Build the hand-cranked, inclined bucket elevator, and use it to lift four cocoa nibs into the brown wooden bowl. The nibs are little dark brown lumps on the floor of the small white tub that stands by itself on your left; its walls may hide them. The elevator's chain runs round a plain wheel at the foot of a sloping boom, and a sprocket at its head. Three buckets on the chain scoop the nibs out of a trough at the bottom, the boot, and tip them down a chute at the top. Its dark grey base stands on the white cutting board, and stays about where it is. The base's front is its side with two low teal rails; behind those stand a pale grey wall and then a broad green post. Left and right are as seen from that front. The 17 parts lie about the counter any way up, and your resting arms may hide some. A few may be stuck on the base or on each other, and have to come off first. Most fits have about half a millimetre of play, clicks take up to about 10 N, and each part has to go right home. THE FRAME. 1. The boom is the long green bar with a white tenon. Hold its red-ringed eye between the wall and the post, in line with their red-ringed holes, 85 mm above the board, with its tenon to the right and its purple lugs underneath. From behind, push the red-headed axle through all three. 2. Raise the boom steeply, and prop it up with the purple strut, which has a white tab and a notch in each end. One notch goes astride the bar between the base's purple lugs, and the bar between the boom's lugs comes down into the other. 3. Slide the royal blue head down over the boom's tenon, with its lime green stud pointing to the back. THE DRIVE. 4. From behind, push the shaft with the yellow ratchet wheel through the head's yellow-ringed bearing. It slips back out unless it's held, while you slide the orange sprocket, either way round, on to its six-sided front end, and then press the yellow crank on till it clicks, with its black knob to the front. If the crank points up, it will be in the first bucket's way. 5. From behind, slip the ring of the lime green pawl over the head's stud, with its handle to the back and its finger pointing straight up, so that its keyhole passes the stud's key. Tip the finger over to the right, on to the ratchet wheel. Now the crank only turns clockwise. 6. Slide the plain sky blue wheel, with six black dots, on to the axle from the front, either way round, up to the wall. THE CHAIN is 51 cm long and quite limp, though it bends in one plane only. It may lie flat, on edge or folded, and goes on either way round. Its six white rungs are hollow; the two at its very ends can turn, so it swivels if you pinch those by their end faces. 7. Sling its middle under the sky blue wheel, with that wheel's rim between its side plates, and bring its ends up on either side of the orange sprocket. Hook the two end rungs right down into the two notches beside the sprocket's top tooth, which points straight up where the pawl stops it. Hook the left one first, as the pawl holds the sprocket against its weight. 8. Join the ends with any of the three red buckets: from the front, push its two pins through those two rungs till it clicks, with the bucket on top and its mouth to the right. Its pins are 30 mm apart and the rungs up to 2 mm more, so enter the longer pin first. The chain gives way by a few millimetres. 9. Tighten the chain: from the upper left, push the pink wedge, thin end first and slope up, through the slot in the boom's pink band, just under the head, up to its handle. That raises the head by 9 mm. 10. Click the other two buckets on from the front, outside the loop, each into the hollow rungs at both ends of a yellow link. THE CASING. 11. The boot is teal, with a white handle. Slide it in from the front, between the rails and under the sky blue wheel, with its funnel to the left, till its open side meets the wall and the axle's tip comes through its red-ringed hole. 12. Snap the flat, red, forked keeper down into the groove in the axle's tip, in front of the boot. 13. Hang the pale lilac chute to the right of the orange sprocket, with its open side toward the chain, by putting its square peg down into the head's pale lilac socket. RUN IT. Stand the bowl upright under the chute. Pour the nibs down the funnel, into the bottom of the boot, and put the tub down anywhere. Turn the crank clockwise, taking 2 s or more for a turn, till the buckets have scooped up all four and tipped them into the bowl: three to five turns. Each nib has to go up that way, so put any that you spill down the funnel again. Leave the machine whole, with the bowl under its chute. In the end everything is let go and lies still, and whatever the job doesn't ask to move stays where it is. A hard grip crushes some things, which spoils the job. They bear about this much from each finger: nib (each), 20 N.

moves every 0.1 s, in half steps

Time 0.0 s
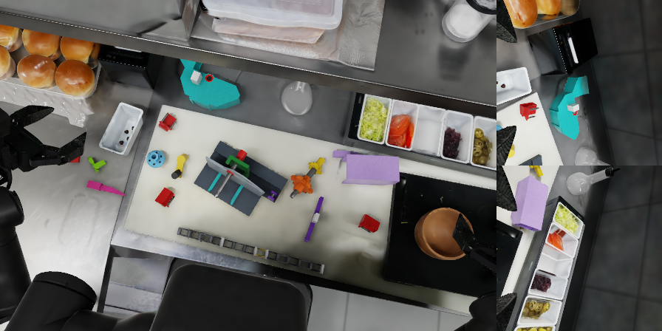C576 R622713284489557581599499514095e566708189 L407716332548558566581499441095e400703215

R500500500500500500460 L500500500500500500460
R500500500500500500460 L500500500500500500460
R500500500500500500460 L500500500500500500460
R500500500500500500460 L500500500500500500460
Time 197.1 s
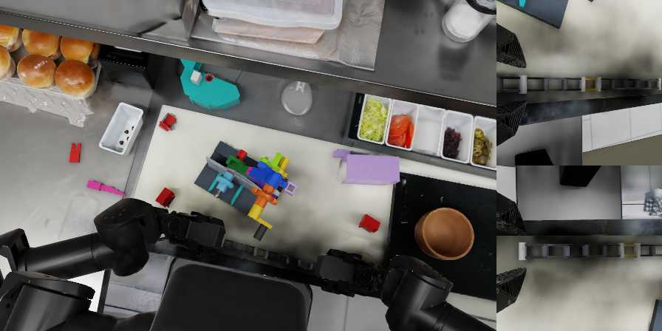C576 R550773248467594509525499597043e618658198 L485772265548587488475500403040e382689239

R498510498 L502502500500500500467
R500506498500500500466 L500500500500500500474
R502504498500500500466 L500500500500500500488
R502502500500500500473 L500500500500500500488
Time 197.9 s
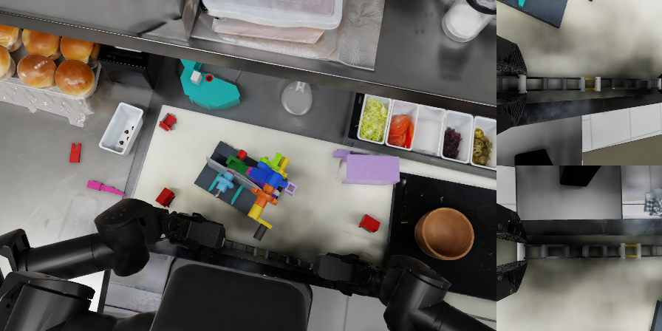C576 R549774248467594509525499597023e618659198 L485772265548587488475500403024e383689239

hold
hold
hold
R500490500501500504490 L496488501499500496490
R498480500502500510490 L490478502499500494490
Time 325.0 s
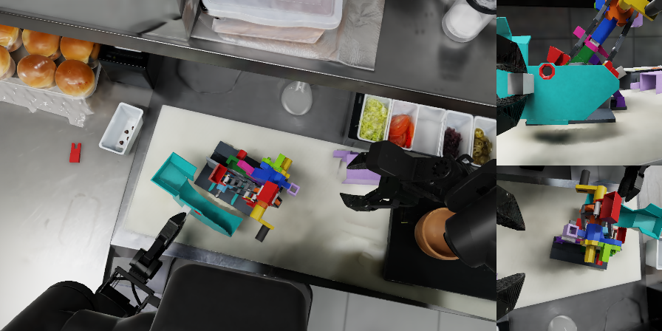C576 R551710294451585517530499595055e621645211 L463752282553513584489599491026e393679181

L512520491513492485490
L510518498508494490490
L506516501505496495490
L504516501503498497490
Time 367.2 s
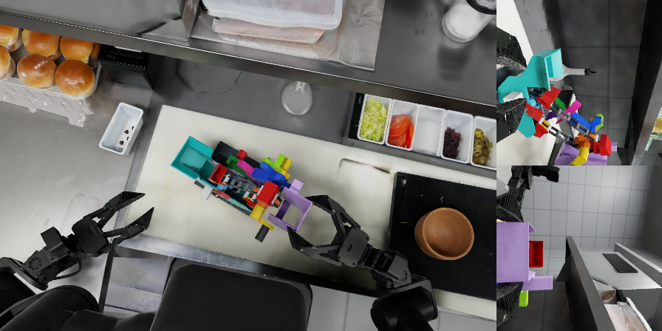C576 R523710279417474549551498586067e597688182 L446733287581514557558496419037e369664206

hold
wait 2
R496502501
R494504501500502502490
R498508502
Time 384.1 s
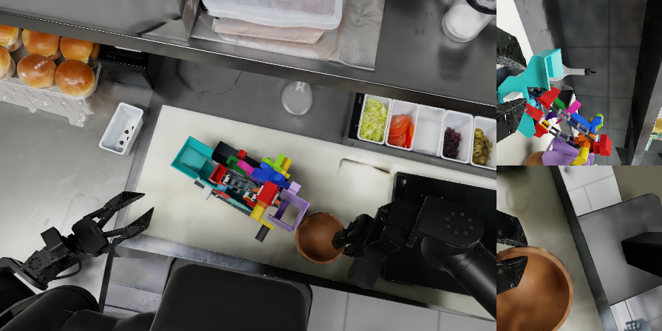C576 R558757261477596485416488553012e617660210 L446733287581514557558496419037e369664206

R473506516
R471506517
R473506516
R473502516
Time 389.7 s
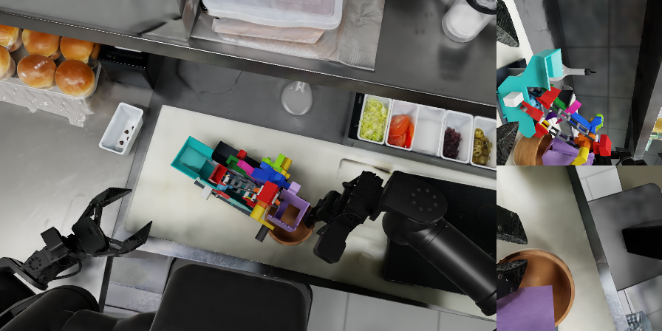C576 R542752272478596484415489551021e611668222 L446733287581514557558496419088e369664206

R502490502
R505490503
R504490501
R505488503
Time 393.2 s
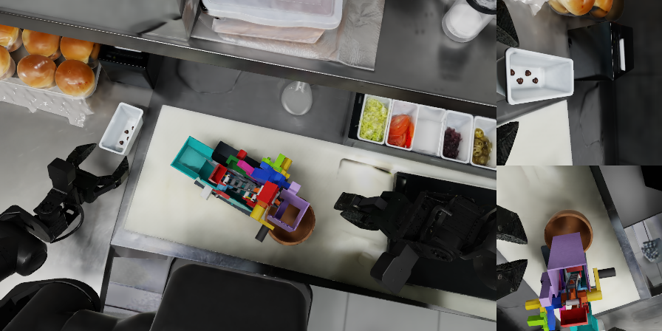C576 R549710279452585522433449554021e621638195 L413760329532550581593499463088e366665224

L484508518497494505500e499498513
L495504503
hold
hold
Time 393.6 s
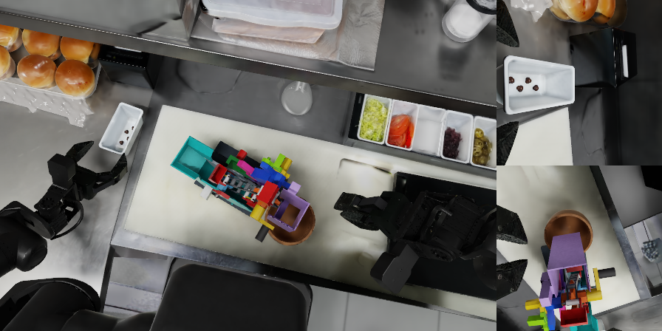C576 R549710279452585522433449554021e621638195 L411761330530551581594501465088e366666226

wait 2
L505508511
L509514521498500498500
L512514528
L513512532
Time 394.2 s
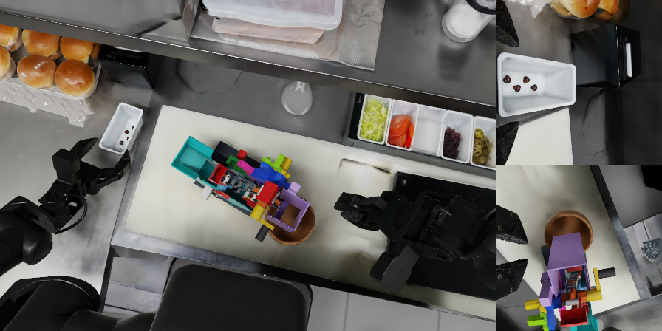C576 R549710279452585522433449554021e621638195 L413764333530552580594500465088e368669226

L509508523
L505502513
L501502506500502500471
L500502500498502500471
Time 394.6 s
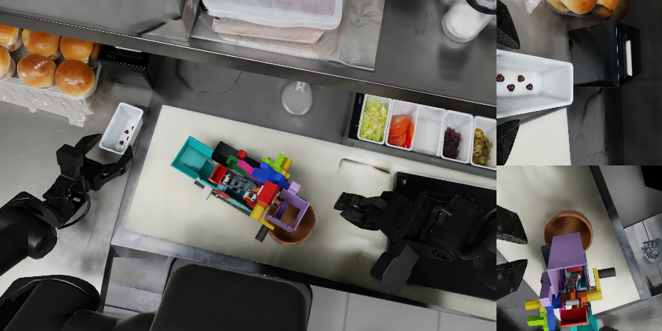C576 R549710279452585522433449554021e621638195 L414764336531551580593499464078e369672227

L498500500498500500475
L500500500500500500487
L500500500500500500487
L500500500500500500487
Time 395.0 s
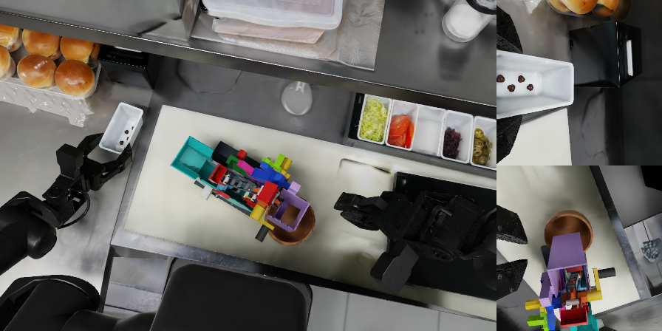C576 R549710279452585522433449554021e621638195 L414765336531552580593500464072e368671227

L500476500
L500454500
L502442502
L504444499
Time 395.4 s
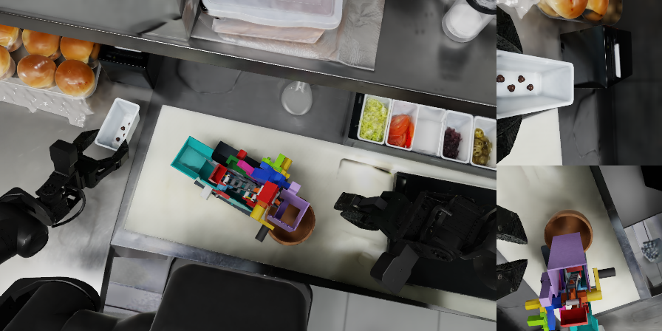C576 R549710279452585522433449554021e621638195 L413756336530552580594499465073e365664230

L503468497
L503490497
hold
hold
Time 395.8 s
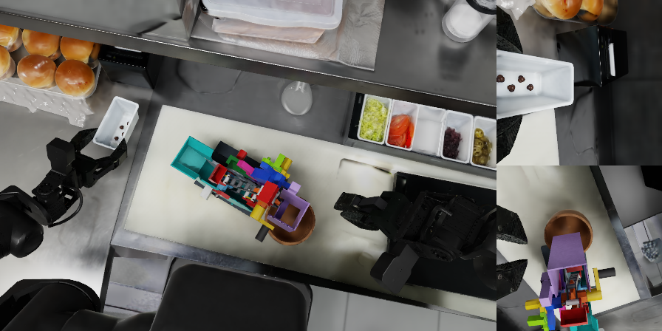C576 R549710279452585522433449554021e621638195 L414754336531552580593500464073e364659232

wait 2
L520490508500506500490e500496510
L568470522500526502490e498486537
L623442538501550506490e499468570
L654416538501568514490e503444596
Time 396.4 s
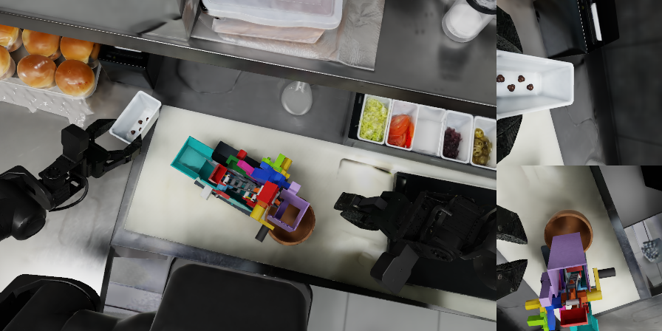C576 R549710279452585522433449554021e621638195 L431747339548555569582501442073e364654240

L650400522500578527490e508416603
L617396501498580537490e515388597
L562398486498572548490e524366579
L500406480496560558490e527356549
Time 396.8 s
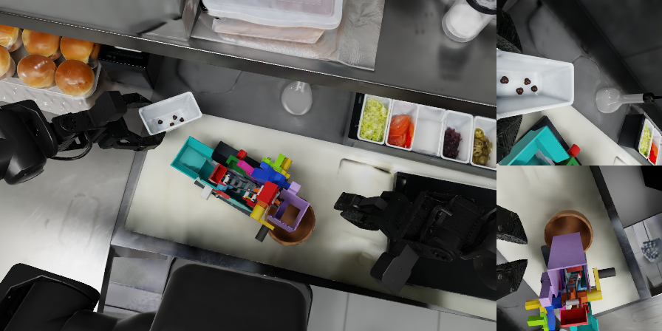C576 R549710279452585522433449554021e621638195 L449730336558574536538514409073e367633257

L453412480497544560490e531360520
L427418485498528556490e530376497
L423432486497516544490e523406485
L447454493500506527490e515442484
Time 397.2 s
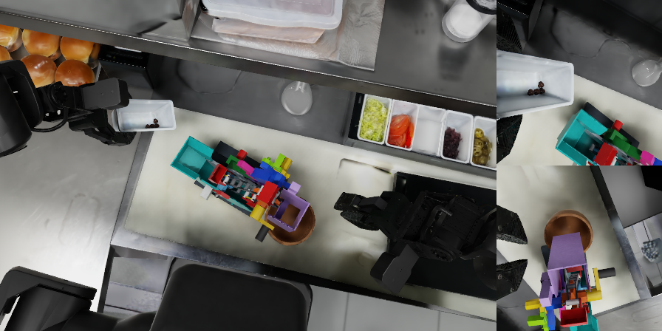C576 R549710279452585522433449554021e621638195 L437716332535591524514520403073e373611258

L475480499501500512490e506476490
L494496499
hold
hold
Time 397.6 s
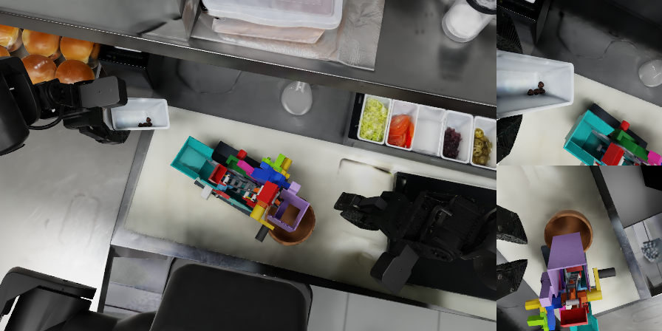C576 R549710279452585522433449554021e621638195 L435714332532592524513520403073e374608258

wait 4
L527508482505512503490e501502506
L580518445510534508490e509502521
L599520429510540508490e512504528
L558512454503522503490e508502517
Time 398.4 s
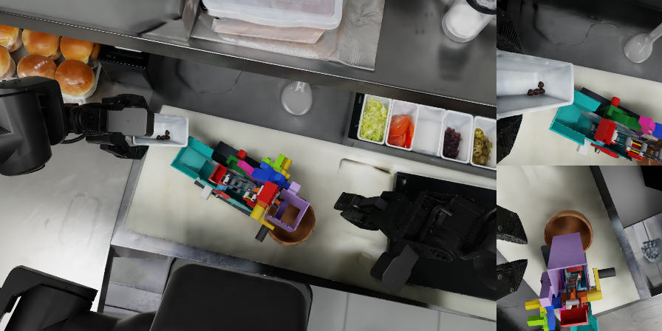C576 R549710279452585522433449554021e621638195 L448717323532592523494526404073e375609261

L515504484
hold
hold
hold
L502498500513510501490
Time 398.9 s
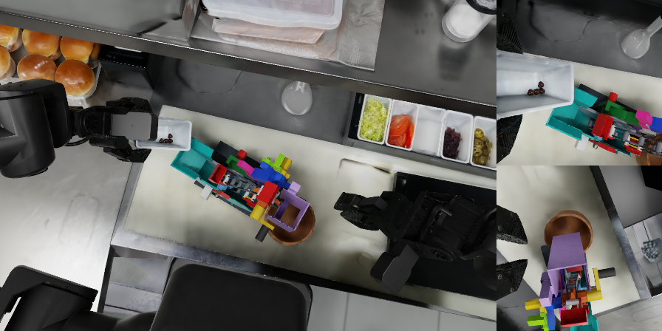C576 R549710279452585522433449554021e621638195 L449717323532592524492528404073e375609261

L504494499525520501490
L507496492529524500490
L507498494529524500490
L505500493527524502490
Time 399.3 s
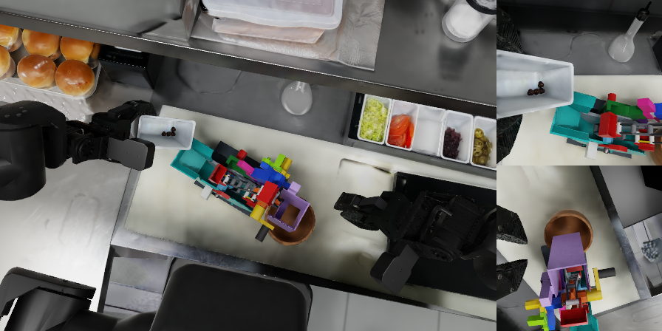C576 R549710279452585522433449554021e621638195 L450716323537585537476547415073e373607257

L502502491527522502490
L504504489527522502490
L503506487527522502490
L503504487527522502490
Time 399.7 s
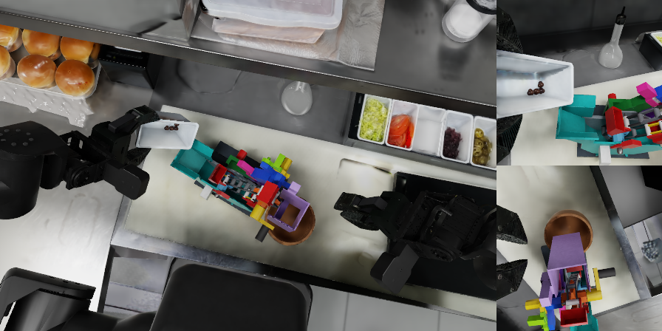C576 R549710279452585522433449554021e621638195 L451715323543576549462564433073e374604255

L501506485527522502490
L500508484527522500490
L500510484527520500490
L498512484527520502490
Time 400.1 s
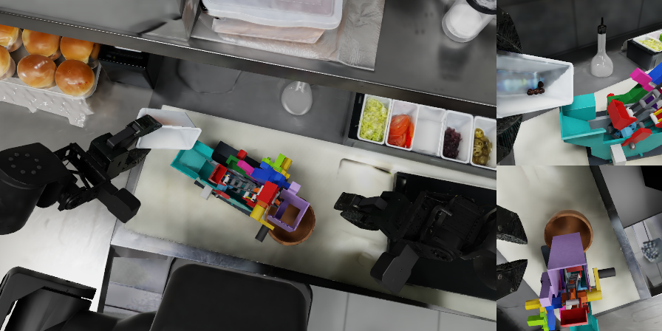C576 R549710279452585522433449554021e621638195 L452715321551564557453577456073e375604257

L500512482527520502490
L498514482527520502490
L500516482527520502490
L498518482527518502490
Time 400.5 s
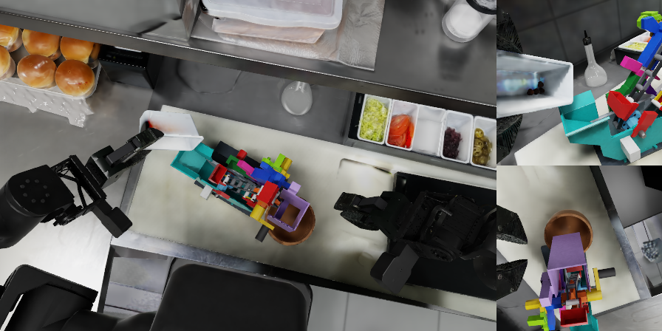C576 R549710279452585522433449554021e621638195 L453716319560551562447583483073e375608261

L496518482527518502490
L496516480528518504490
L494512483530518504490
L496512482527518502490
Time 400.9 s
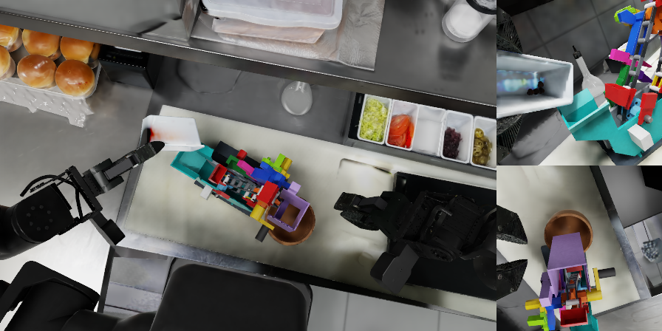C576 R549710279452585522433449554021e621638195 L454716317568538563445583510073e374617264

L494514483528518504490
L497512484530518506490
L497512484530518506490
L497512486530518506490
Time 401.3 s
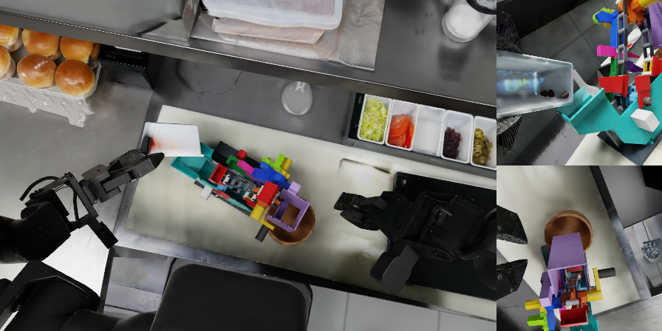C576 R549710279452585522433449554021e621638195 L454717314576526559446576536073e371626265

L497510486530518506490
L494508493517510504490
L495508495515510503490
L500502492523514503490
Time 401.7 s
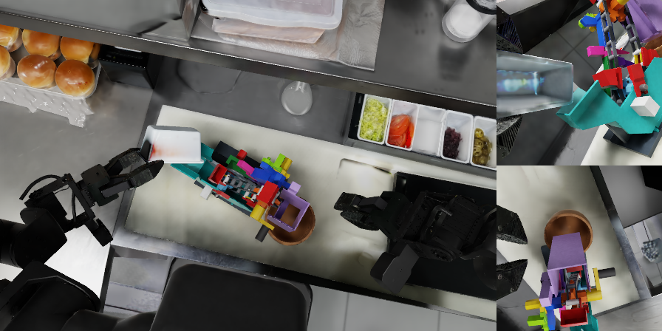C576 R549710279452585522433449554021e621638195 L454718312581519555448567553073e370633262

L495506495519510504490
L495506495517510504490
L498502492524514505490
L495506495519512504490
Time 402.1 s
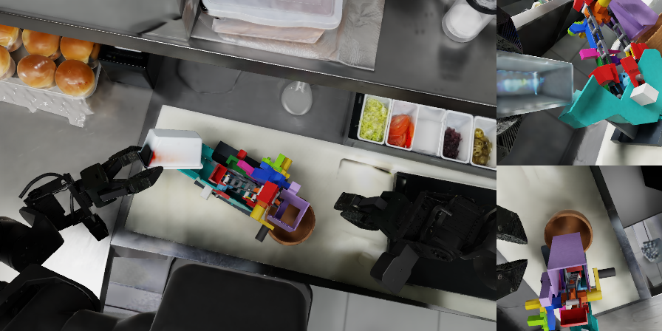C576 R549710279452585522433449554021e621638195 L454719310586514549452557567073e368638259

L494506499509504502490
hold
hold
hold
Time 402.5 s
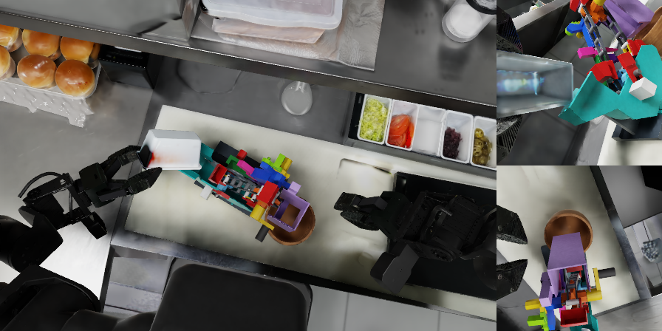C576 R549710279452585522433449554021e621638195 L454719310586513549453555569073e367640257

hold
hold
hold
hold
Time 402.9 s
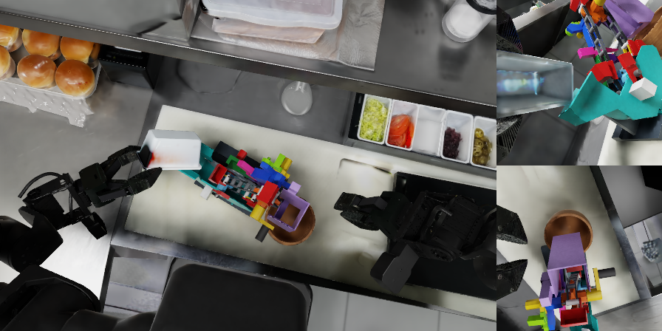C576 R549710279452585522433449554021e621638195 L454719310586513549453555569073e367640257

hold
hold
hold
hold
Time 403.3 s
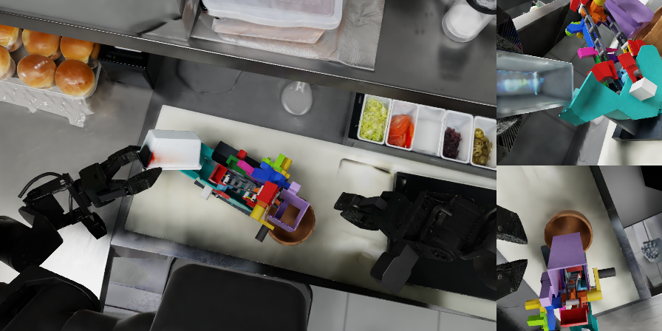C576 R549710279452585522433449554021e621638195 L454719310586513549453555569073e367640257

hold
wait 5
L500498500490494490490
L500494500479488478490
L503490497476486473490
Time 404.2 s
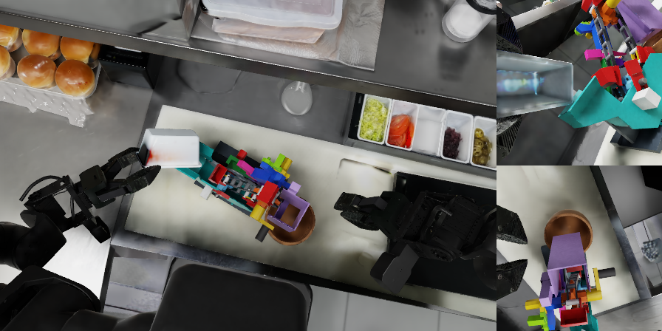C576 R549710279452585522433449554021e621638195 L453718310584510553454565560073e366641256

L504490499476484475490
L502490500476484475490
L502490498476486473490
L498494500474486473490
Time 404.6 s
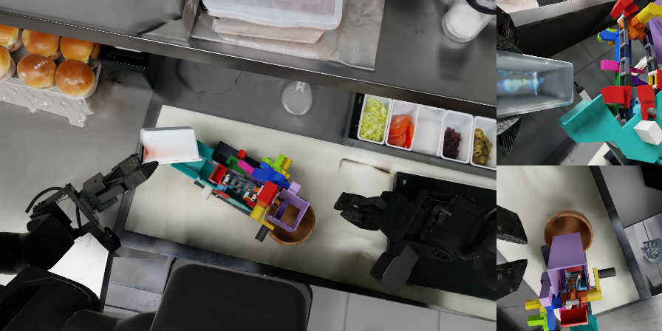C576 R549710279452585522433449554021e621638195 L452717311579505561462582542073e365642253

L495494505476486475490
L492496508476486475490
L486498509476486475490
L484500512476486475490
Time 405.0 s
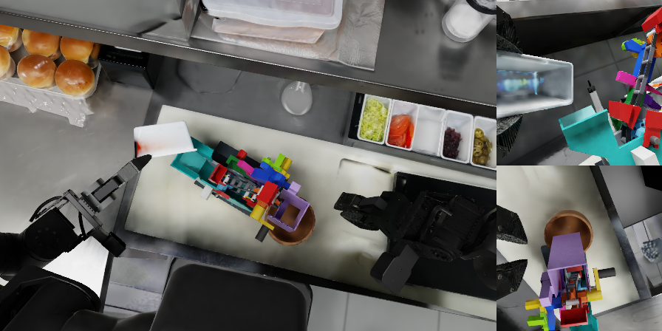C576 R549710279452585522433449554021e621638195 L449717313572503569475594522073e365642253

L481502515476486475490
L479502515476486475490
L477504517476486475490
L473504518478488474490
